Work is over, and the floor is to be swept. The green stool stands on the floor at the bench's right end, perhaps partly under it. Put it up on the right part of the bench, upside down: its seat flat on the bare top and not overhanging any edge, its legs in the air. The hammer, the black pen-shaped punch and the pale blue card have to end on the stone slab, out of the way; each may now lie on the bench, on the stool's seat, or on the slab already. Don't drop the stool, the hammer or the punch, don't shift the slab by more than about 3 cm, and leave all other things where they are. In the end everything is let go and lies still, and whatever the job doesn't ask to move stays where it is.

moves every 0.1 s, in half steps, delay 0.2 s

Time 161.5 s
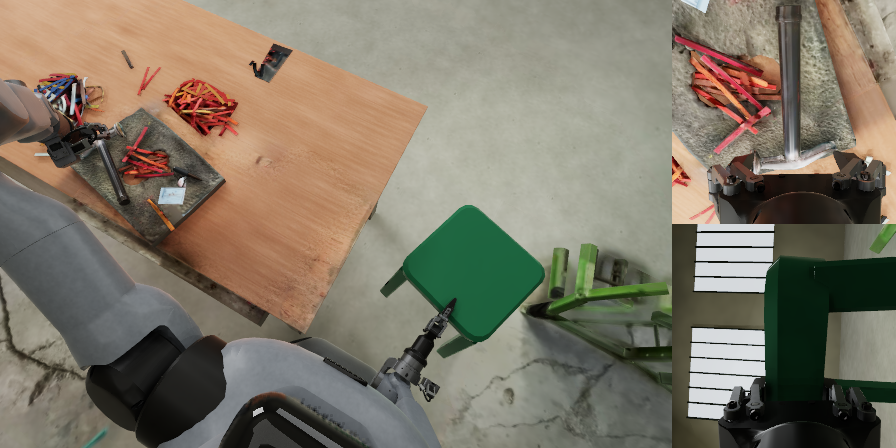C569 R585769298562491578508600505053e554711181 L343716387480591536413500451089e399583311

R503456510509500491490e490502497
R503454512511500491490e486502497
R503452510512500493490
R501452508512500493490
R501448510511498491490
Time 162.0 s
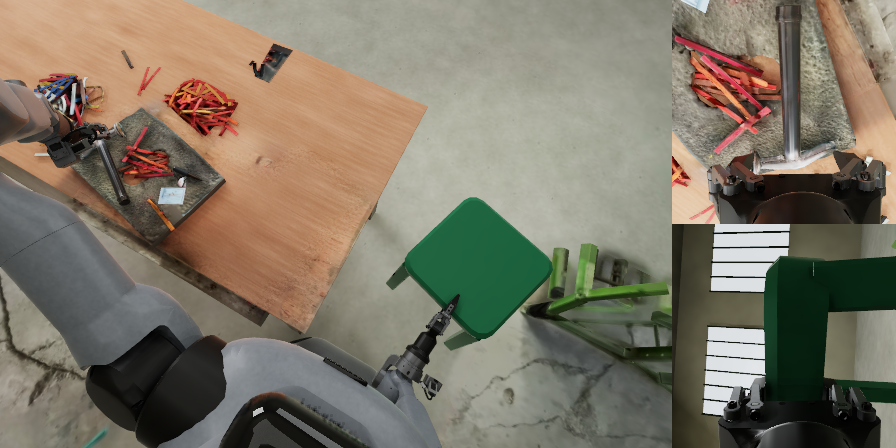C569 R586762300561484578512599510053e553711180 L343716387480591536413500451089e399583311

R503448510511498491490
R503448510511500489490e492500497
R503446512511500489490e486502499
R501458508510500493490
R500462506510500495490
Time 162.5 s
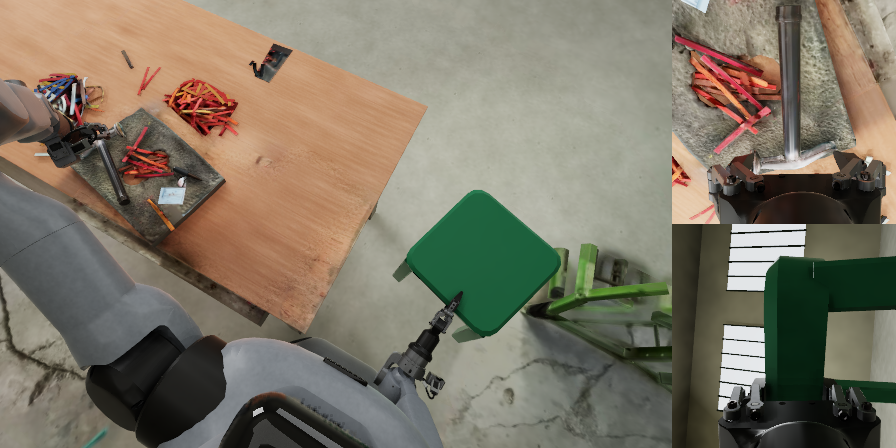C569 R586755301559477577518597515053e552711179 L343716387480591536413500451089e399583311

R498456506510500493490
R499446508511500491490
R499444508511498491490
R503448508511500491490e488502499
R503448508511500489490e482502499
